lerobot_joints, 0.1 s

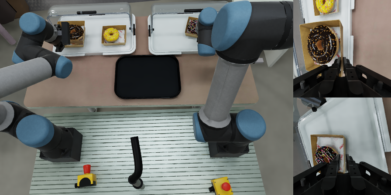R joints -183 -70 127 -174 -97 102, 566 -323 72, 45 -13 -88, -85 24 -47, 14. L joints -208 -102 139 -151 -78 65, 456 377 172, 45 0 -89, -89 0 -45, 7. Camera -225 -24 975, 42 1 -91, -2 -100 -2
{"right_j1.pos": -182.5, "right_j2.pos": -70.0, "right_j3.pos": 126.5, "right_j4.pos": -173.7, "right_j5.pos": -96.5, "right_j6.pos": 102.2, "right_grip.pos": 17, "left_j1.pos": -207.8, "left_j2.pos": -101.6, "left_j3.pos": 138.7, "left_j4.pos": -151.3, "left_j5.pos": -77.5, "left_j6.pos": 64.8, "left_grip.pos": 8}

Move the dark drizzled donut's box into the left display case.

{"right_j1.pos": -182.8, "right_j2.pos": -68.0, "right_j3.pos": 126.5, "right_j4.pos": -176.2, "right_j5.pos": -96.3, "right_j6.pos": 101.5, "right_grip.pos": 17, "left_j1.pos": -207.8, "left_j2.pos": -101.6, "left_j3.pos": 138.7, "left_j4.pos": -151.3, "left_j5.pos": -77.5, "left_j6.pos": 64.8, "left_grip.pos": 8}
